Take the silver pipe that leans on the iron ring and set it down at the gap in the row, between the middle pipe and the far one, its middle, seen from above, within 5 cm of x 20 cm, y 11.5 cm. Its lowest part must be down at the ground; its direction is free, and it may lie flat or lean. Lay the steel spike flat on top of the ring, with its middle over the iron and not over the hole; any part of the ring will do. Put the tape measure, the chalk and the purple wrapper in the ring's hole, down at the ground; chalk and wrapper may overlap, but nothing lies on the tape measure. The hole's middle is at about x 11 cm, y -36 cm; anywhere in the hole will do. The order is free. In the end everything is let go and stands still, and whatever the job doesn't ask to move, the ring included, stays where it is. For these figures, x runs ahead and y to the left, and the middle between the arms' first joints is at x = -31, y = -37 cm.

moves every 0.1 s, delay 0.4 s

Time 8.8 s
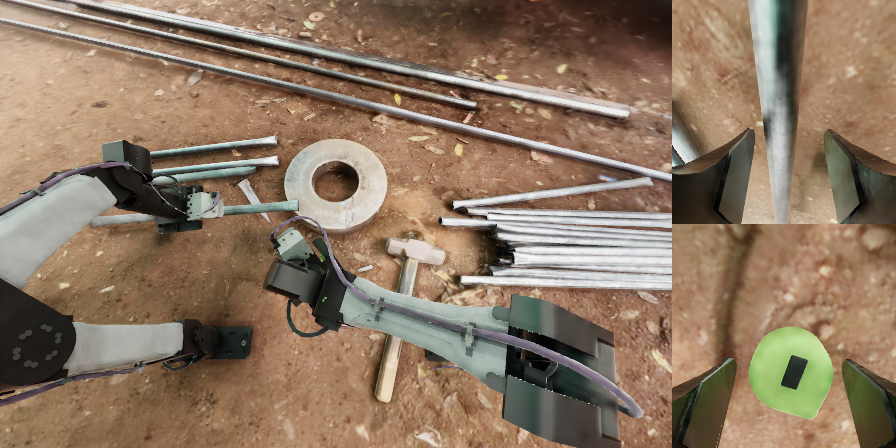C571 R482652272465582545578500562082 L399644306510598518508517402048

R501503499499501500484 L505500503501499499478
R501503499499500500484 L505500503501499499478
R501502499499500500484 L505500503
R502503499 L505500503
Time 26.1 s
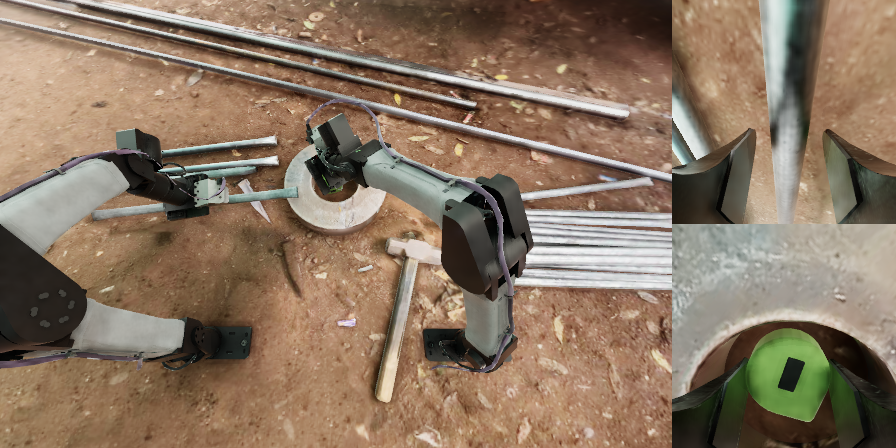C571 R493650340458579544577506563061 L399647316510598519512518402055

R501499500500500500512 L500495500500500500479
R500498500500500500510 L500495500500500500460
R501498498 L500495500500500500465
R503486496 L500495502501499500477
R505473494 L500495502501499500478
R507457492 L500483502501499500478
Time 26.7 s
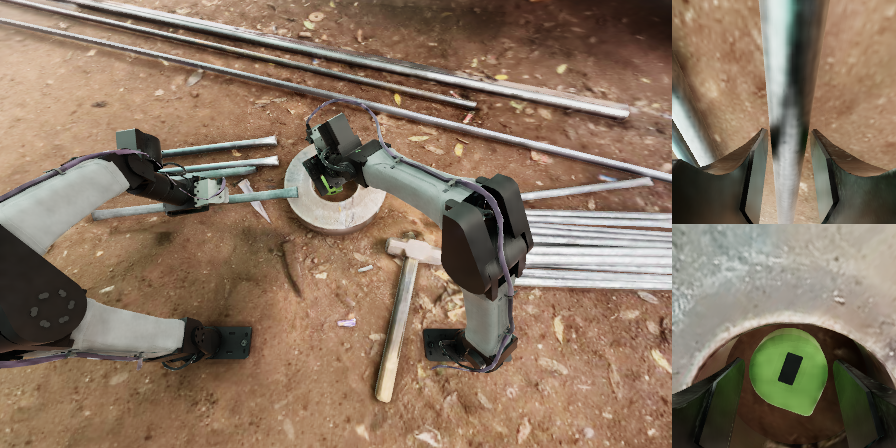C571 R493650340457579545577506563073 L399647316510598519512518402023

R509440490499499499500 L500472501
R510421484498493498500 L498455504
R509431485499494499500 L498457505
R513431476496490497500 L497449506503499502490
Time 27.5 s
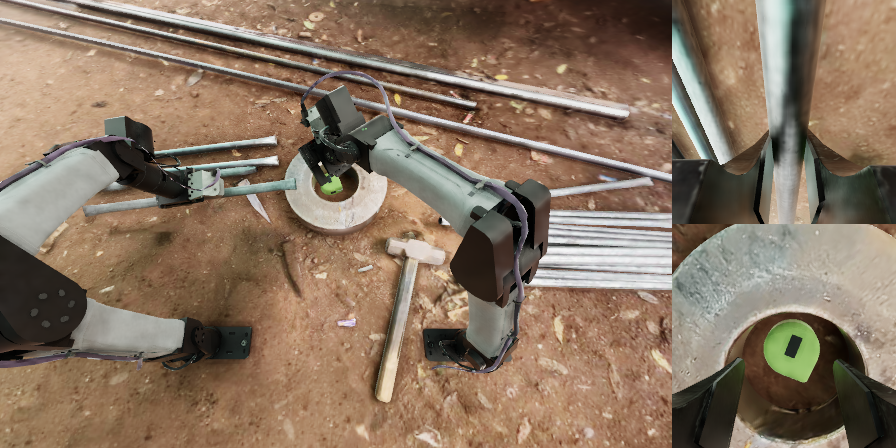C571 R493631339455578543574505567073 L399640318510598520513519403023

R511490447493489493492 L486487513498498504490
R510494444494489494492 L482490515498498504490
R512497439493488493495 L478488525500498505490
R510492450495490495500 L481487521502498505490
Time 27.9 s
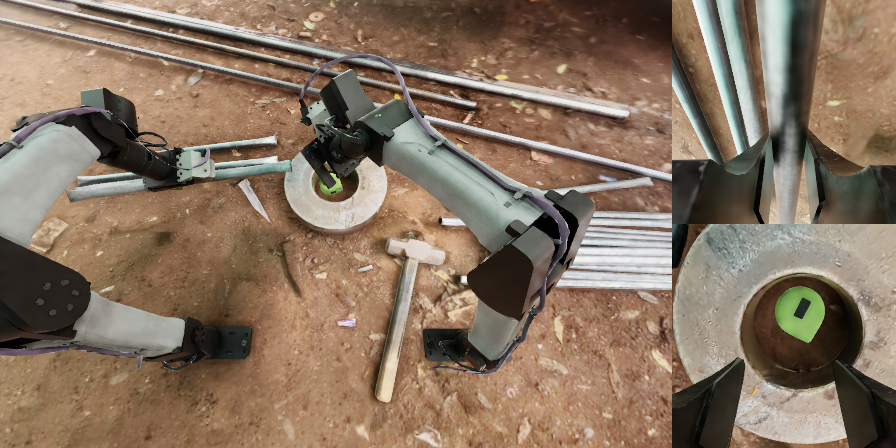C571 R497625329456583535567504574073 L397630326509597524513522403023

R509489452496490495500 L479486520501498506490
R511492450496489494500 L476486521501498506490
R514495442495488493500 L472486528502497506490
R512494451495490494500 L475487519501497506490
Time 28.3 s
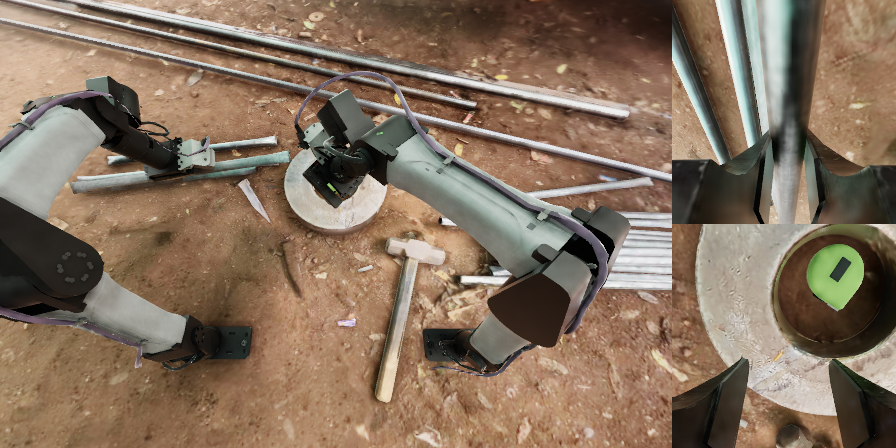C571 R498627316457586527559504581065 L395632334509597522513520403023

R513493451496491494492 L476488515500497506490
R514494450496490493492 L476487516500498506490
R517497442495489491495 L474487522501498506490
R515495453496491492500 L475487516501497506490
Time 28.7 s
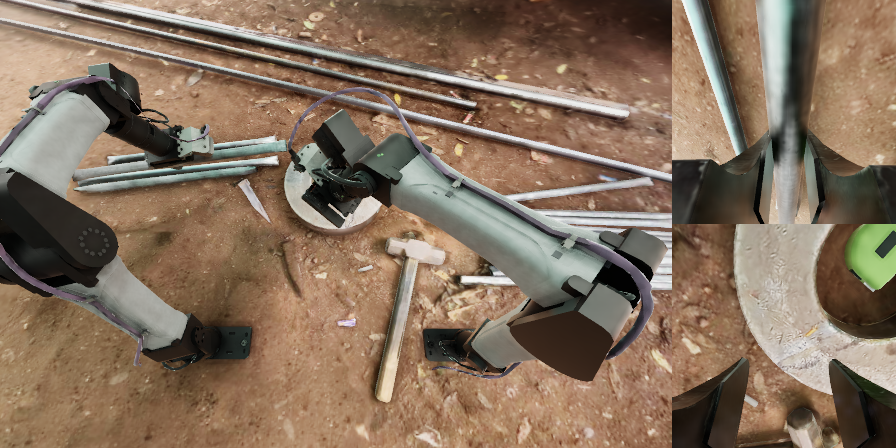C571 R499627304458589521550504586065 L391633343507597523514522403023

R517495454497492492495 L476494510500497506490
R520497453497491491495 L478499507499497506490
R522498446497490490500 L477502511500497506490
R520496456498492491500 L478499510501498506490
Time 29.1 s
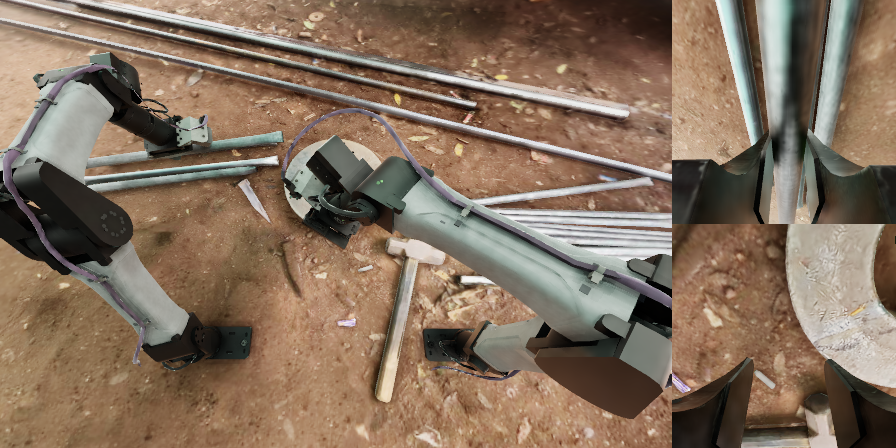C571 R499627291460590514541504591058 L388633351505597524515523404023

R521496457499492491500 L480500506501498506490
R523498456499492490500 L481499504502497506490
R525499449499491488500 L480501506503497506490
R523497459499493489500 L481500505502498506490
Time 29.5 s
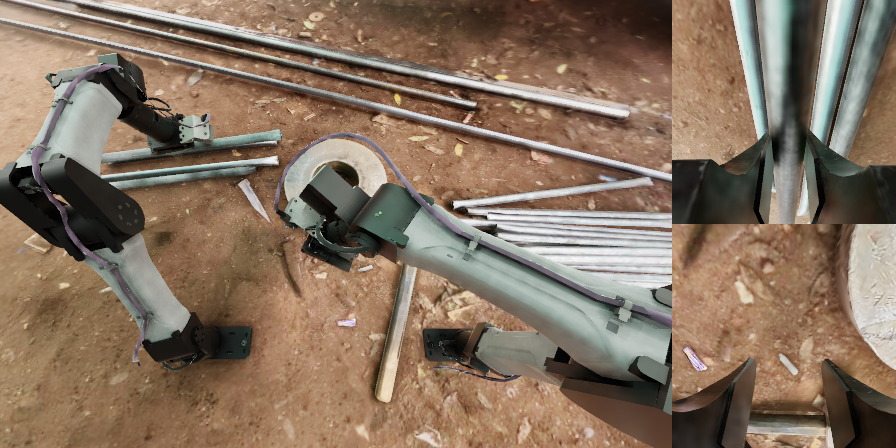C571 R500628278461592508531505595054 L385639355504597522515522404023

R524497461500494489492 L482505505502498506490
R526499460500494488492 L482508503502498506490
R528500452500493487495 L483508504503498506490
R527498461500495489500 L483503504504498506490
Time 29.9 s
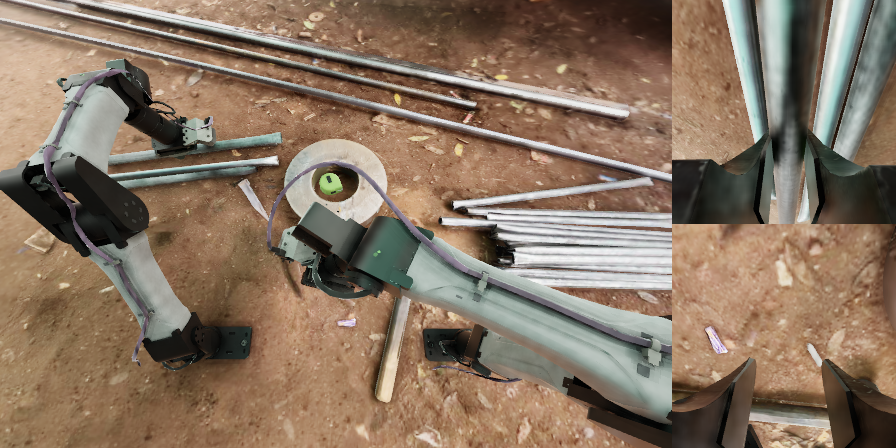C571 R500628266464593503520504598054 L385641355504598521515520403023

R526504465501496489495 L482498506505498506490
R525511466502495488495 L483496507505498506490
R524517460502493487500 L483495507505498506490
R521511472502496490500 L483493506505498506490
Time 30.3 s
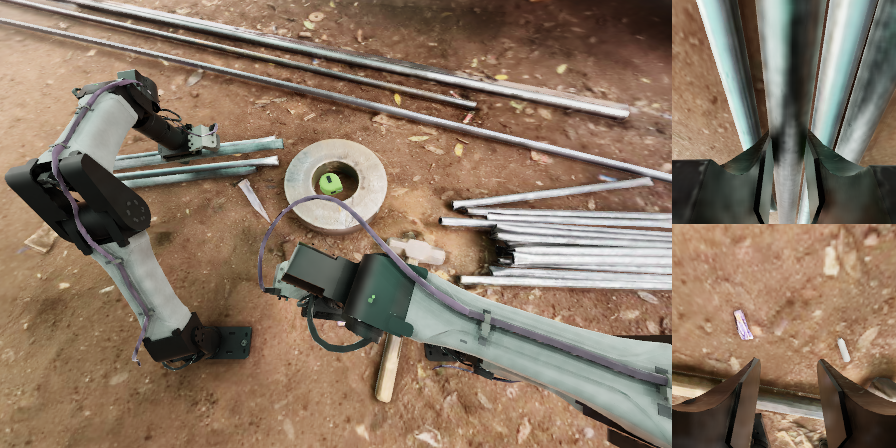C571 R501629253469595499509504600046 L385648354504598519515518403023

R516516487503497491500 L483494505504498505490
R512522497504498492500 L483494504504498505490
R509527500504497491500 L483493505504498505490
R509525499503497491500 L484494504504498505490
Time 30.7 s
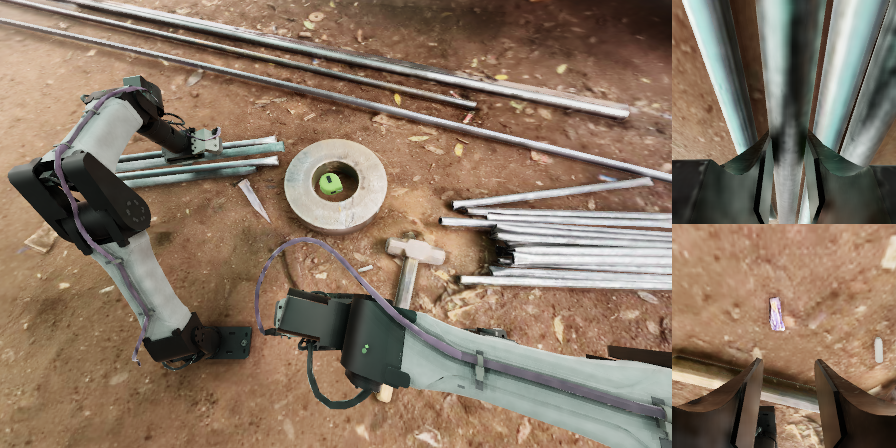C571 R504634241476597496499504600042 L385650355503598520515519403023

R508522500503498492500 L484493503503498505490
R508518501503499494500 L484494503503498505490
R509516501503499494500 L485493503503498504490
R510516501503499494500 L485494503503498504490
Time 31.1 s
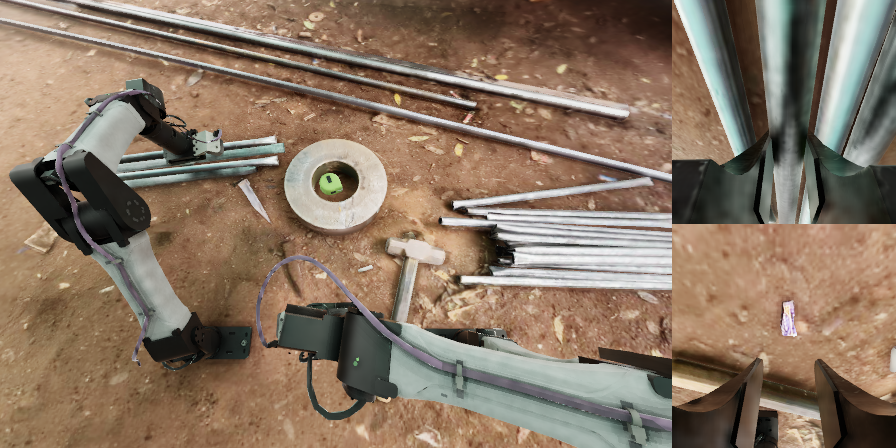C571 R504640240479598496497503600042 L384651355502598520515520403023

R511513501503499494500 L485494503503498504490
R512512501503499494500 L486494502503498504490
R512512500503499493500 L486495502503498504490
R512514500503499493500 L486495502503498504490
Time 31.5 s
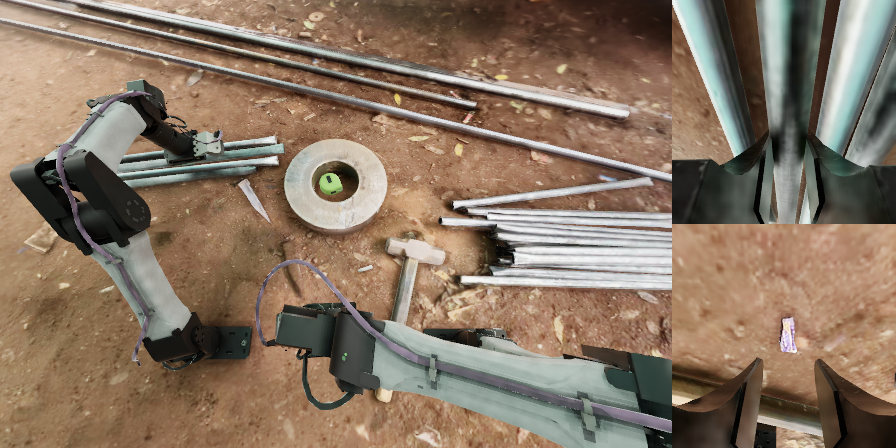C571 R503644241479598497496503600042 L384652355502598521515520403023

R513513500503499493500 L486496502503498504490
R514510500502500493500 L486496502503498504490
R514507501502500493500 L486496502503498504490
R514505501502500493500 L486496502502498504490
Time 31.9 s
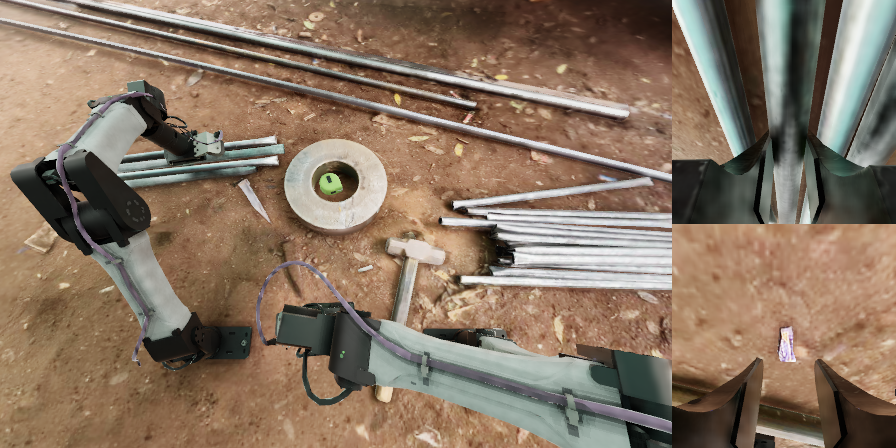C571 R502647241478598497496502600042 L384652355501598521515521403023

R515505500502500492500 L486496501502498504490
R515505500502500492500 L487496501502498504490
R515505500502500492500 L486496501502498504490
R515504501502500493500 L486496501502498504490
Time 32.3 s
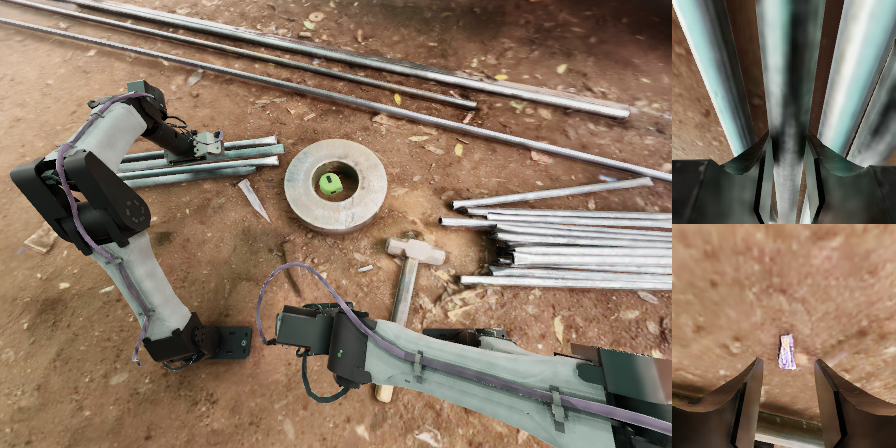C571 R501648241478597497496502600042 L384652355501598521515521403023

R515504501502500493500 L487496501502498504490
R515503500502500493500 L487495501502498504490
R515503500502500493500 L487496501502498504490
R515503500502500493500 L487496501502498504490
R515503501502500493500 L487496501502498504490
R515503501502500493500 L487496501502498504490
R514503500502500493500 L487496501502498504490
R514503500502500494500 L488496501502498503490
R513503500502500494500 L489496500502498503490
R513503500502500494500 L491496499
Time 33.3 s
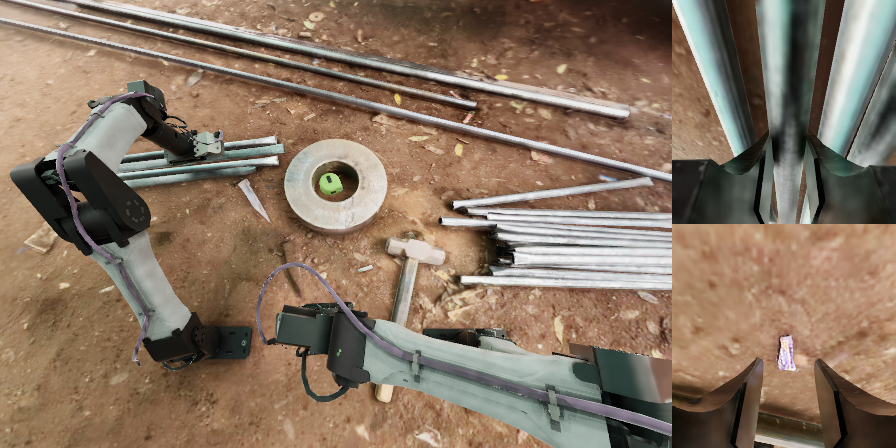C571 R501648241478598497496502600042 L383652356501598522515521403023

R513503500502500494500 L492496498
R513503499502500494500 L492496498
R513503499501500494500 L492496497
R513503499501500494500 L493496497
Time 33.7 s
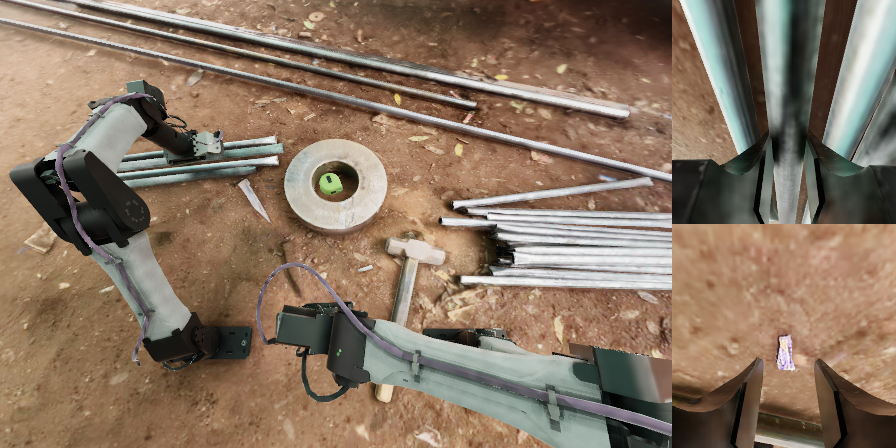C571 R502649241478598498496501600042 L383652356499597523515523404023

R513503499501500494500 L493496497
R513503499501500494500 L493496497
R513503499501500494500 L493496497
R513503499501500494500 L493496497
R512503499501500494500 L493496497
R510502500501500495500 L493496497
R507502500500500496500 L493496497
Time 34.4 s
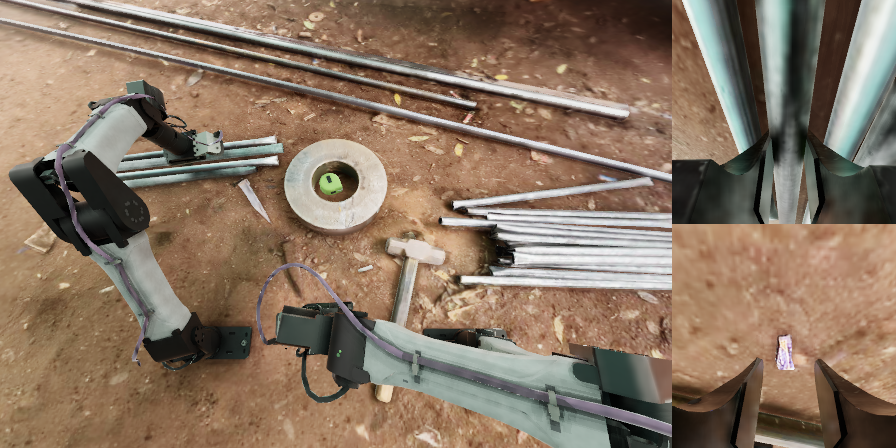C571 R502649241479598498496501600042 L382652357499597524515524404023

R506501500500500497500 L494496497
R506501500 L495496497
R506500500 L495496497
R506500500 L495496497
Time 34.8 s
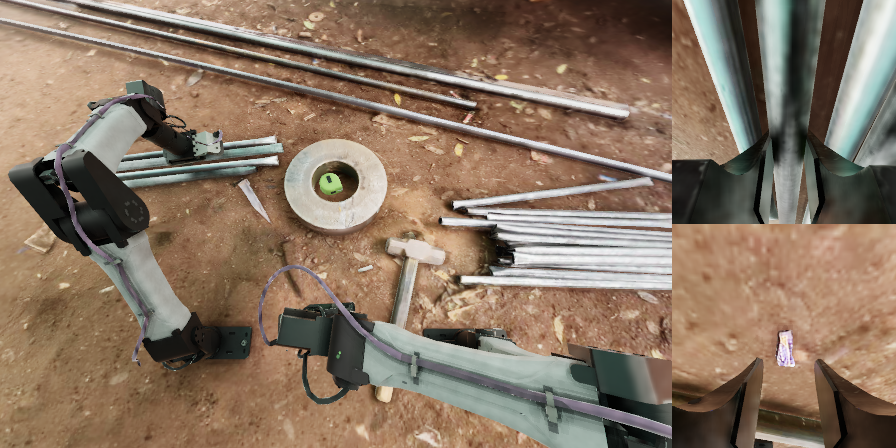C571 R503649241481598499495500600042 L382652357499597524516524404023

R508503499 L495496497
R509505499 L496497497
R510506499 L498497498
R507504499 L502497499
R504504500 L504497500
R502503500500499502500 L504497500
R500502500 L504497500
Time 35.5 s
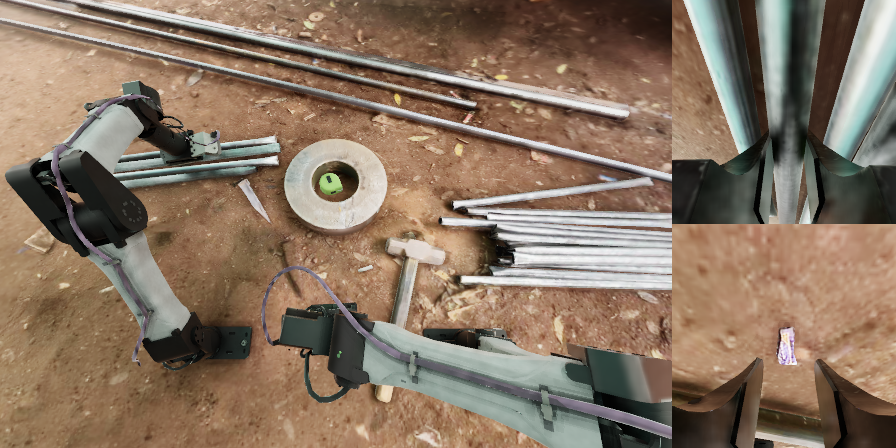C571 R506651241484599499495501600042 L380652356497597524517524404023

R497500500500499503500 L505497500
R494499501501499504500 L505497500
R493499501501499504500 L504497500
R494500501500499504500 L504497500
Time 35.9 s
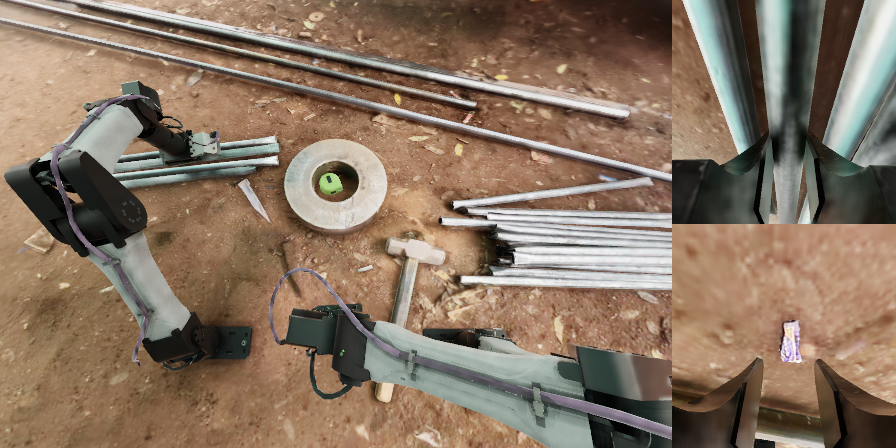C571 R509653240487599498495501600042 L379652356497597524517524404023

R495501501500499503500 L505497500
R495501501 L505497500
R495502501 L505497500
R496503501 L505497500
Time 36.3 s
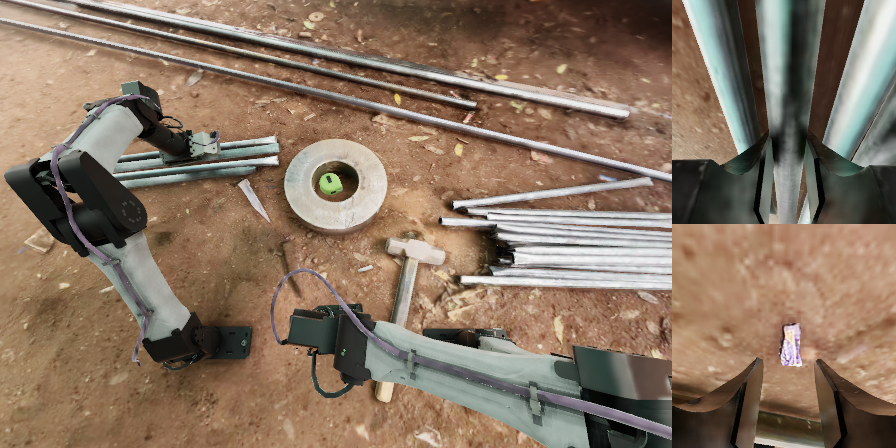C571 R509654240486599498495501600042 L379652356497597524517524404023

R497504500 L505497500
R497504500 L505497500
R500500500500500500500 L505497500
L505497500
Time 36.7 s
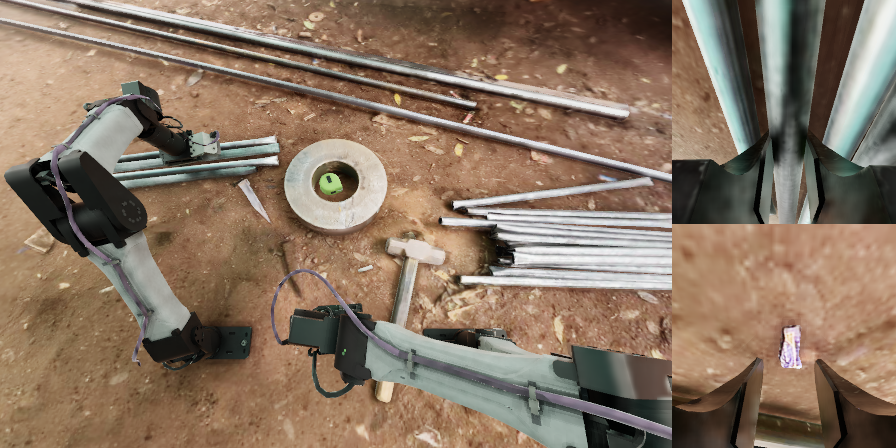C571 R509655240486599498495501600042 L379652356497597524517524404023

L505497500
L505497500
R498500500500500501467 L504497500
R498500500500500501467 L504497500
R498500500500500501480 L504497500
R498500500500500501493 L504497501
R498500500500500501493 L504497501
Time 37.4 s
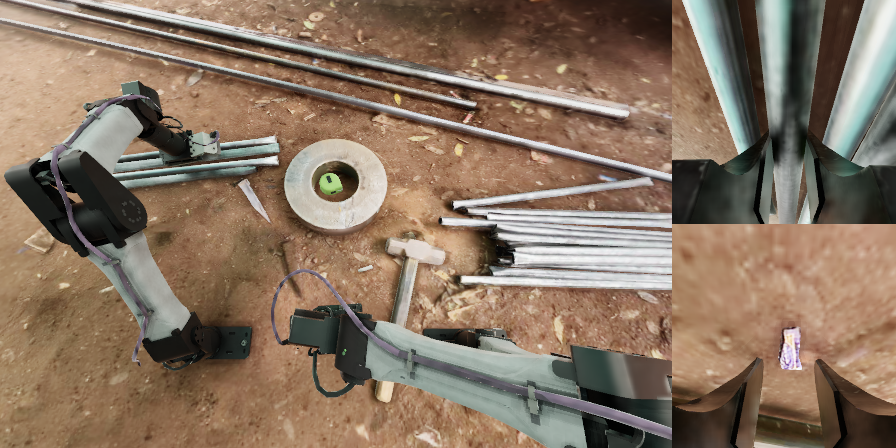C571 R509655240486599499495501600028 L379652356497597524517524404023

R498500500500500501493 L504497501
L504497501
L504497501
L504497501
L503497501
L502497501
L501497501
L501497501
L501497501
L502497501
L502497501
L501497501
L501497501
L501497501
L501496501
L501497501
L501497501
L501497501
L501497501
L501497501
L501497501
L501497500
L501497501
L501497501
L501497501
L501497501
R500487499 L501497501
R500475499 L501497501
R498452503498503503490 L501497501
R497430507496505506490 L501497501
R495421522495508509490 L501497501
R499424536494509508490 L501497500
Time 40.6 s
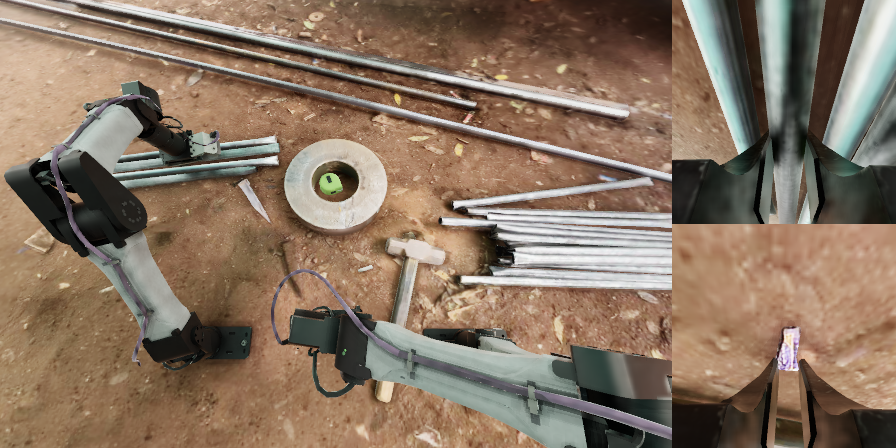C571 R509655240486599499495500600016 L379652356497597524517524404023

R505448542493508504490 L501497500
R507468539493504501490 L500497500
R506480535493502501490 L500497500
R503488523493500500490 L500497500
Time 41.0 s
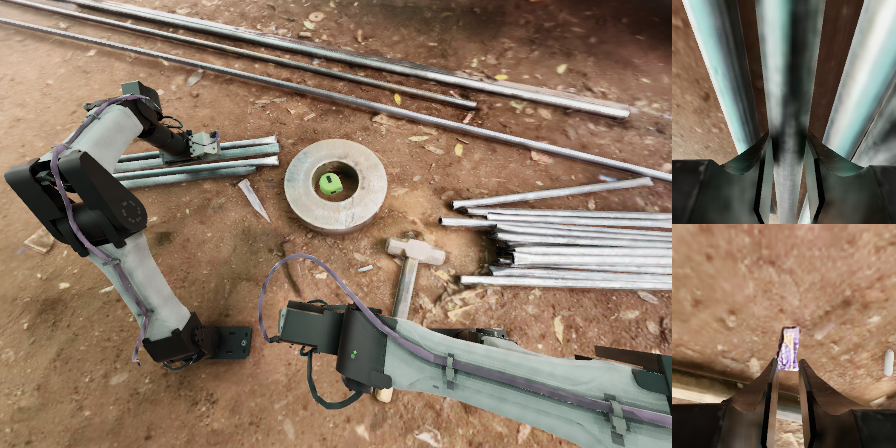C571 R503635247475597500502501600016 L379652356497597524517524404023

R500492526493500501490 L500497501
R498493529493500502490 L500497500
R495492538494502504490 L500497500
R496492531495501504490 L500497501
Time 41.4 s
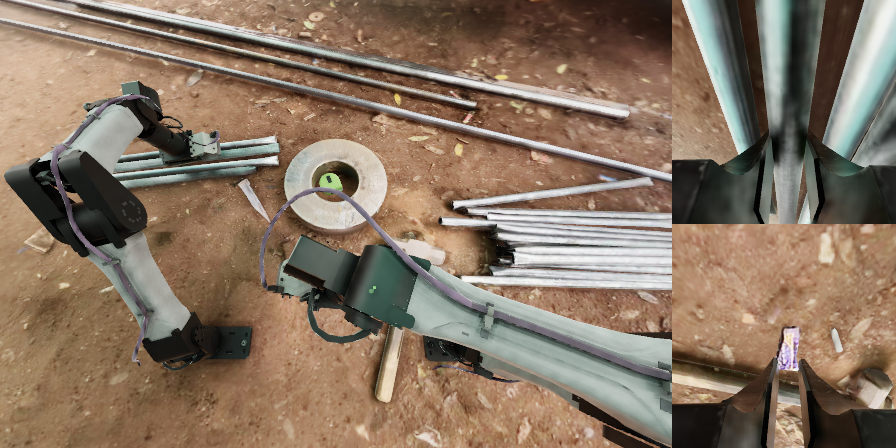C571 R503628262471596499510504599016 L379652356497597524517524404023

R496492529495501505490 L500497500
R494492530494501505490 L500497500
R492491537494502506490 L500497501
R495492531495502505490 L500497500
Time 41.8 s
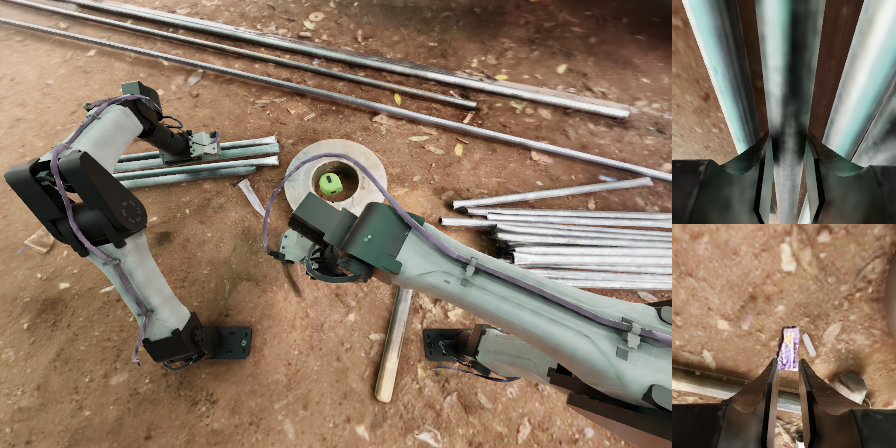C571 R502628274469595498513507599016 L379652356497597524517524404023

R496493530495501504490 L500497501
R496492530494501505490 L500497501
R493492538494501506490 L500497500
R498494530494502505490 L500497500
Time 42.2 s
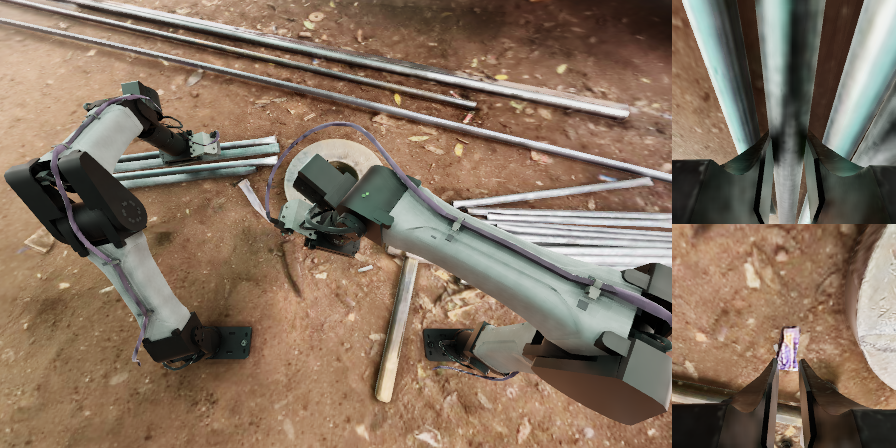C571 R500627286464593498517509598016 L379652356497597524517524404023

R498495529494502505490 L500497501
R497494528494501505490 L500497501
R493493536494502506490 L500497501
R497495529494502505490 L500497501
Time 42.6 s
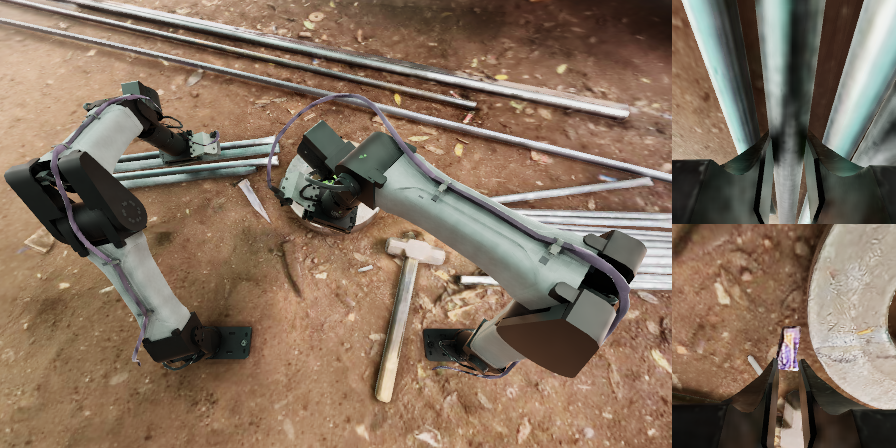C571 R497626298460591498519511598016 L379652356497597524517524404023

R500497527493502505490 L500497501
R499496527493502505490 L500497501
R496495535494502506490 L500497501
R499497526494502505490 L500497500
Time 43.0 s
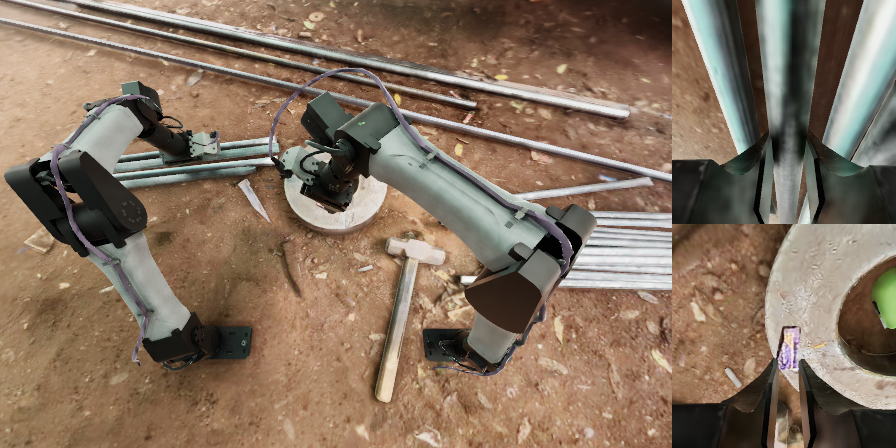C571 R495625310455589499522512597016 L379652356497597524517524404023

R503512518492502504490 L500497501
R504524512491502504490 L500497501
R500531516493502506490 L500497501
R498536512495502506490 L500497501
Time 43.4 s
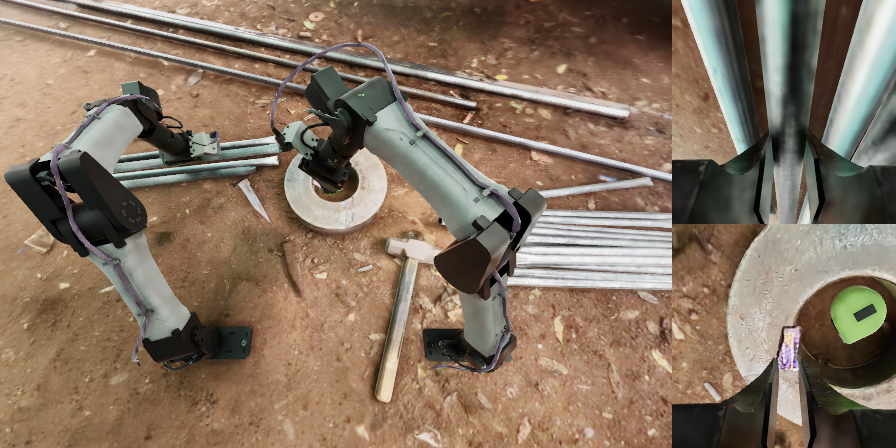C571 R492624323450587501524513596016 L380652356497597523517523404023

R496536507497502506490 L500497501
R493531502498501506490 L500497501
R490512505501501508490 L500497502
R489500508503501509490 L500497502
